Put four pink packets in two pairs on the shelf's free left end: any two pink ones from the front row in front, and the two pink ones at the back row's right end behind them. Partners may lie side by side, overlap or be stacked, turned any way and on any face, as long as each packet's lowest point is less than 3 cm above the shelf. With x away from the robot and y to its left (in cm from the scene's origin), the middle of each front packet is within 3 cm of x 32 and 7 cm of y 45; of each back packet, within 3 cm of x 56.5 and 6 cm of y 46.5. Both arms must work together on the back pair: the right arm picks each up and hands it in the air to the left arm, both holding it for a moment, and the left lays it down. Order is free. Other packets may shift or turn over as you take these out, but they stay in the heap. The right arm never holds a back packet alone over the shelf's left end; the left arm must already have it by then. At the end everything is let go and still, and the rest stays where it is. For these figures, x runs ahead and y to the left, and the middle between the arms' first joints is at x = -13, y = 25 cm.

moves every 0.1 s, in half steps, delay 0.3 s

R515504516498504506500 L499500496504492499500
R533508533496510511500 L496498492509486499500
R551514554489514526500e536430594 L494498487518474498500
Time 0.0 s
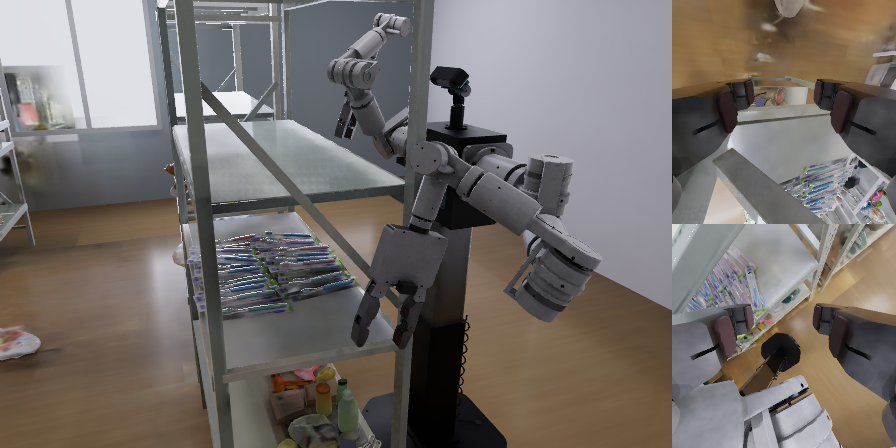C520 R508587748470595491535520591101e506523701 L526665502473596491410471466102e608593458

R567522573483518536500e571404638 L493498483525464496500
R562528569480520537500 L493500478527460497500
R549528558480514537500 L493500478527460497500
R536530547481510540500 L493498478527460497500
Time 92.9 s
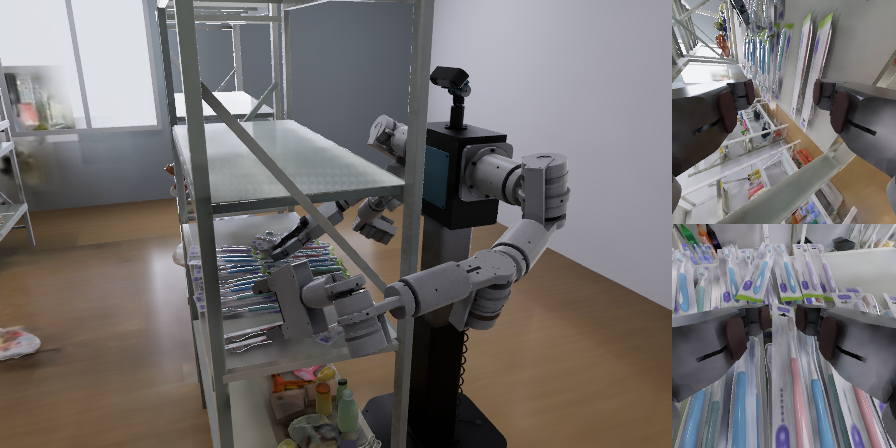C520 R446674650420560495494500600048e527668712 L457656520457553573528585455101e577608475

hold
hold
hold
R498502499
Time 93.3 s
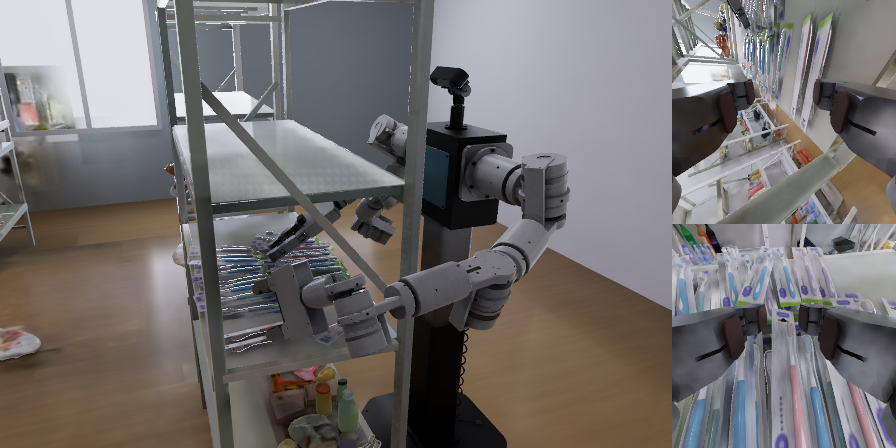C520 R444672650420560495494500600059e526667711 L457656520457553573528585455101e577608475

R498504499
R500506500
R500506500
R499504502
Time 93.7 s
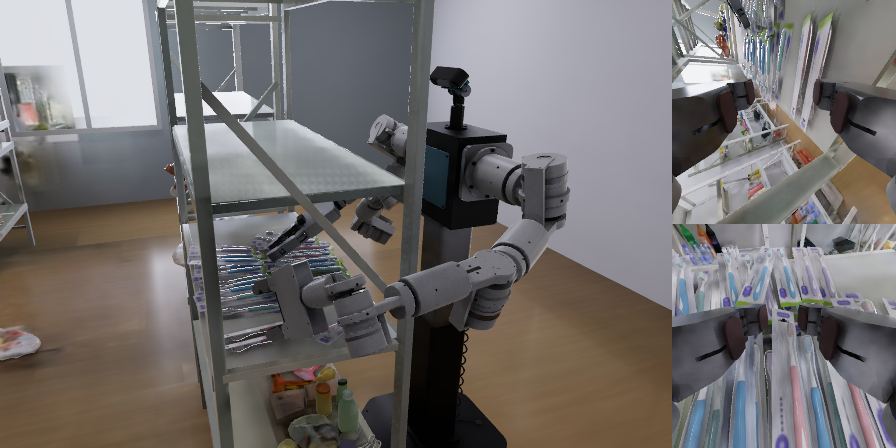C520 R444672650420560495494500600057e526667711 L457656520457553573528585455101e577608475

R499504502
R498504499
R498504499
R500504500
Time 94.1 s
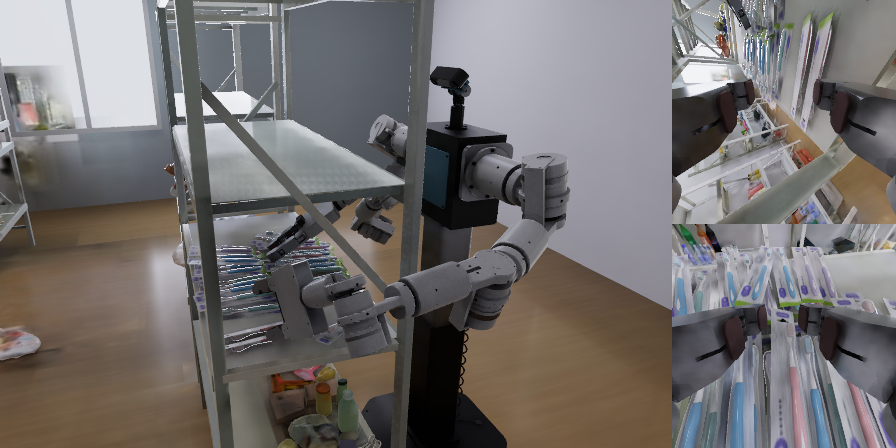C520 R444673650420560495494500600059e526667712 L457656520457553573528585455101e577608475

R500506500
R500506500
R500504500
R498504499
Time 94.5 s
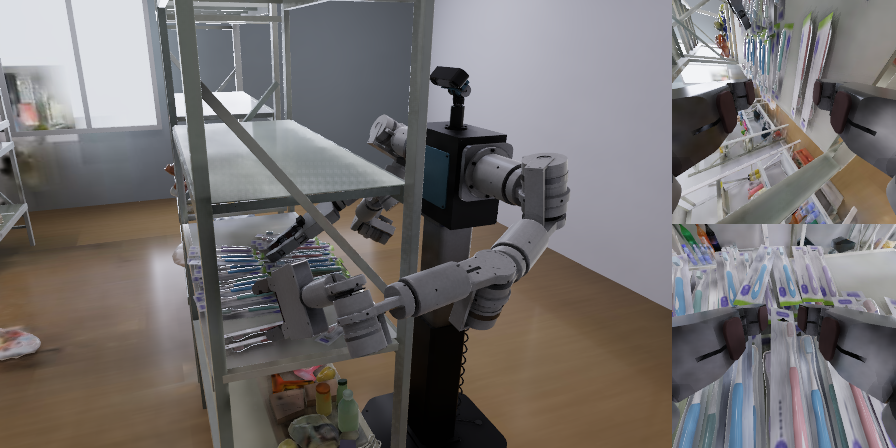C520 R444674650420560495494500600057e526667712 L457656520457553573528585455101e577608475

R500504500
R500504500
R500506500
R500506500
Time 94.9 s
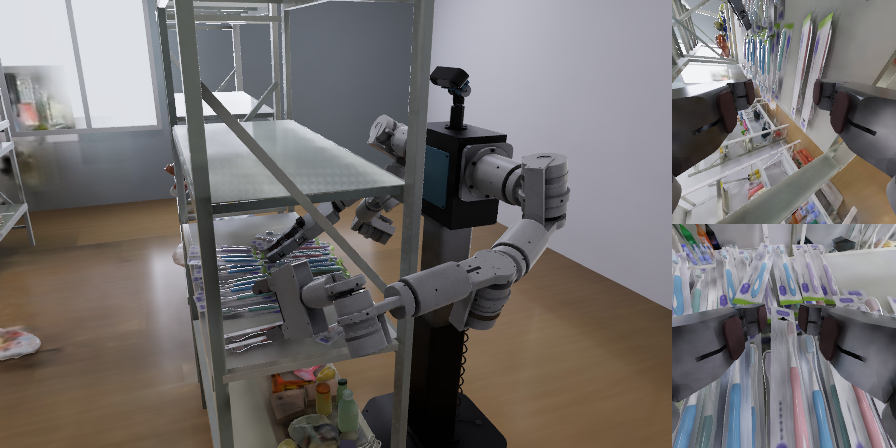C520 R443675650420560495494500600059e526668713 L457656520457553573528585455101e577608475

R498504499
R498504499
R500504500
R500504500
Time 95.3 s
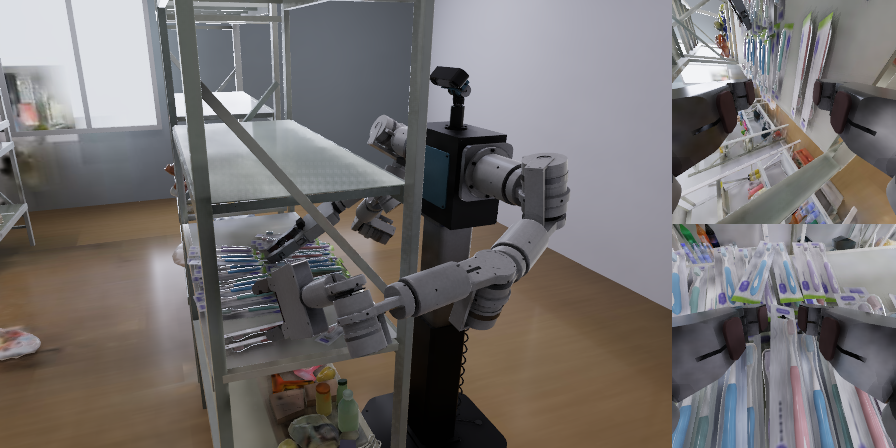C520 R443676650420560495494500600058e526668713 L457656520457553573528585455101e577608475

R500506500
R500506500
R500504500
hold
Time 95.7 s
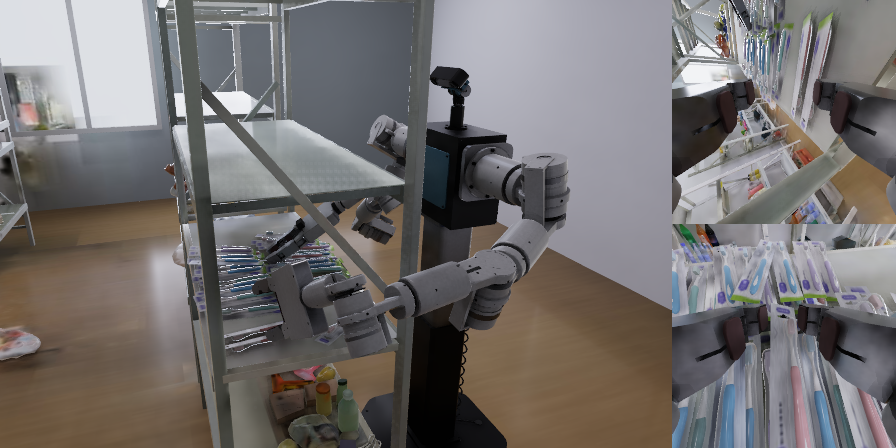C520 R443676650420560495494500600057e527668714 L457656520457553573528585455101e577608475

hold
hold
hold
hold
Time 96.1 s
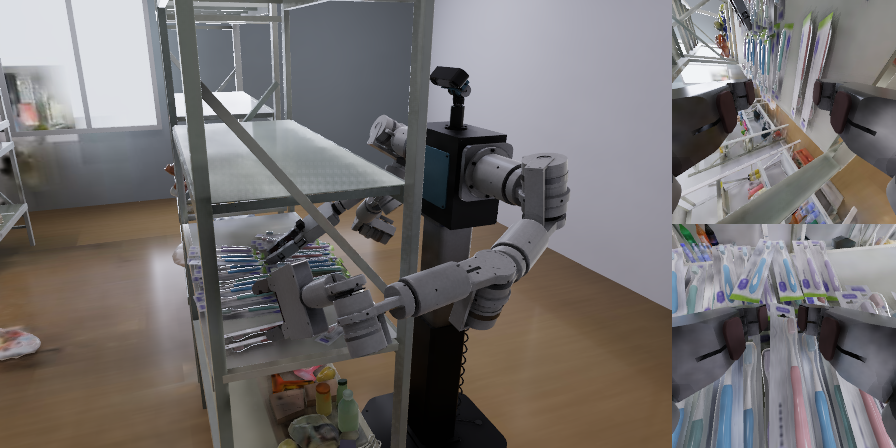C520 R443677650420560495494500600058e527668714 L457656520457553573528585455101e577608475

R498502499
hold
R499502502500500500493
R500502500500500500493
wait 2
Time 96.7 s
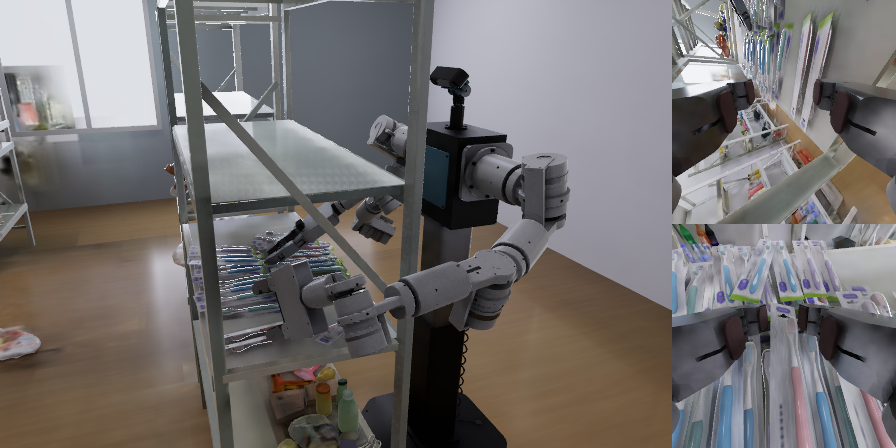C520 R443677650420560495494501600055e527668715 L457656520457553573528585455101e577608475

hold
hold
hold
hold
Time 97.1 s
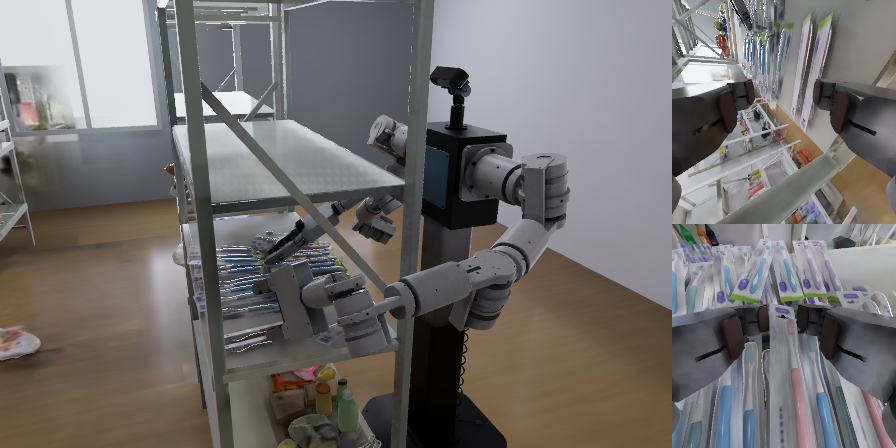C520 R443677650420560495494501600050e527668715 L457656520457553573528585455101e577608475

R499500502500500500496
hold
R500502500500500500510
hold
hold
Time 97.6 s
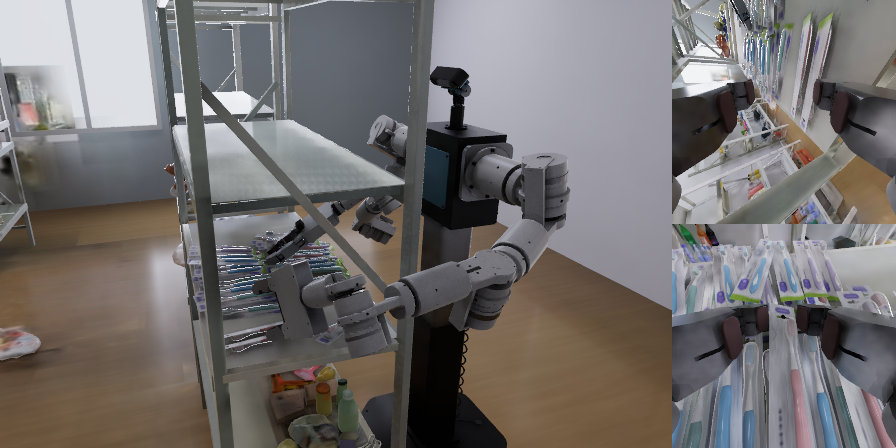C520 R443677650420560495494500600045e527668715 L457656520457553573528585455101e577608475

hold
hold
hold
hold
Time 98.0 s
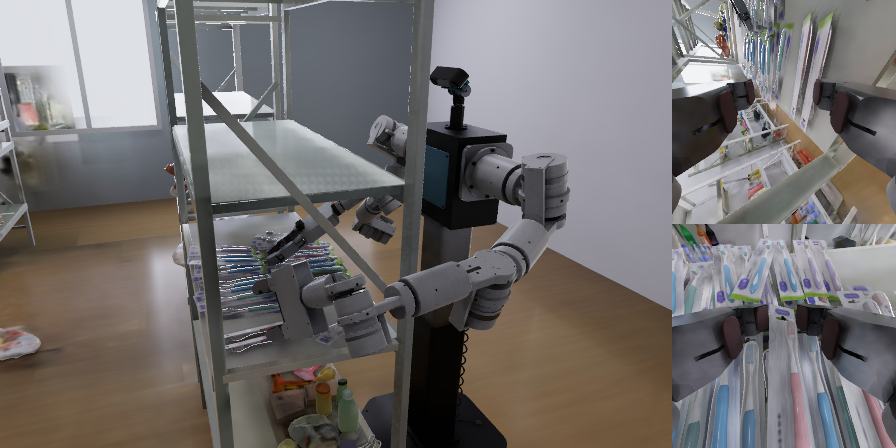C520 R443677650420560495494501600045e527669715 L457656520457553573528585455101e577608475

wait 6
R500494500
R500490500
R498480499
R496470499
R495464496499498504500
R493462495
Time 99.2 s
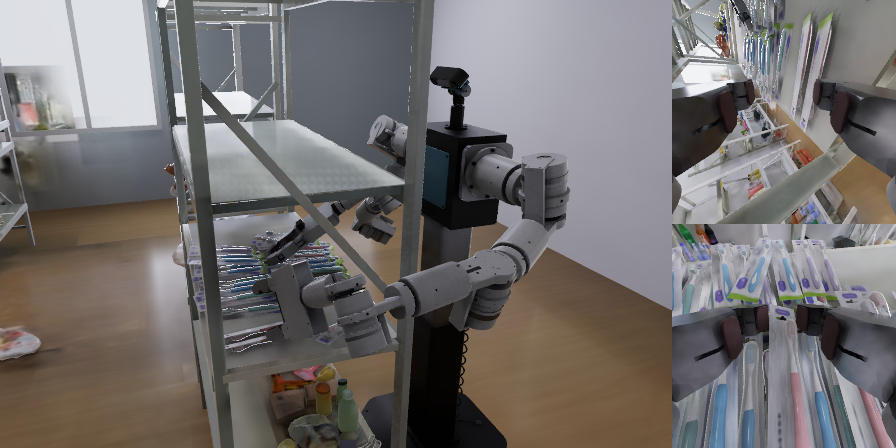C520 R443677651420560495494500600045e527668714 L457656520457553573528585455101e577608475

R491462497501498504500
R489458496502498507500e495492483
R492466497e498494487
R494474498499498502500
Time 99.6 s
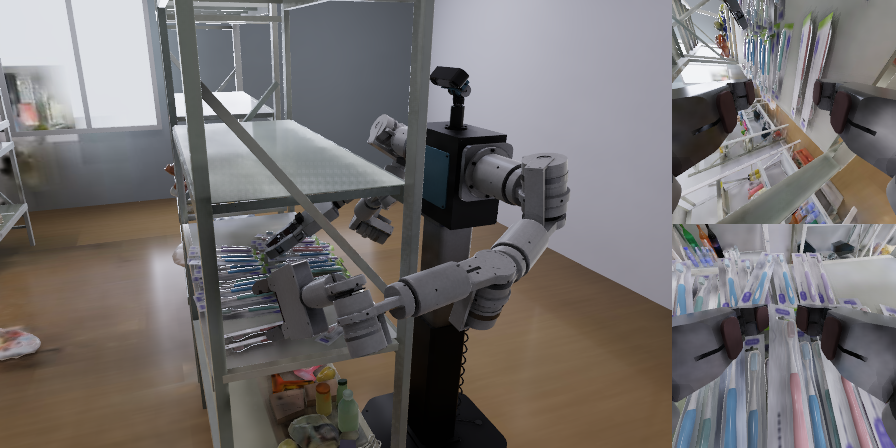C520 R442670650419558494493500600045e524666711 L457656520457553573528585455101e577608475

R494484498
R498496499
hold
hold
